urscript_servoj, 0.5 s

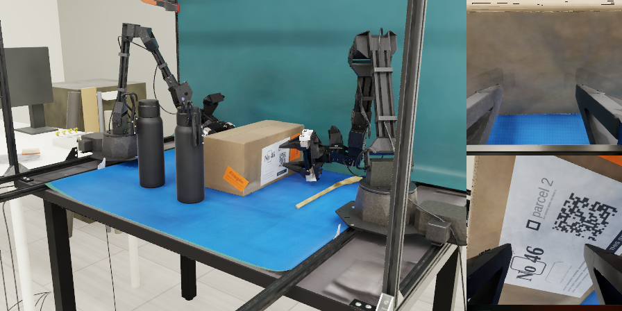R joints -50 27 49 -65 -79 84, 155 -101 87, -22 97 -8, 34 0 -94, 58. L joints 38 8 55 51 -47 -24, 146 92 90, 0 -91 -41, -100 -1 1, 59. Camera -990 -812 438, 76 60 -25, 62 -78 0
servoj([-0.8739, 0.4644, 0.8580, -1.1286, -1.3855, 1.4657]) # right
rq_move(2) # right
servoj([0.6664, 0.1389, 0.9639, 0.8977, -0.8152, -0.4104]) # left
rq_move(0) # left

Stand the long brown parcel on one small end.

servoj([-0.8744, 0.4561, 0.8595, -1.1263, -1.3883, 1.4564]) # right
servoj([0.6672, 0.1265, 0.9646, 0.8933, -0.8129, -0.4111]) # left
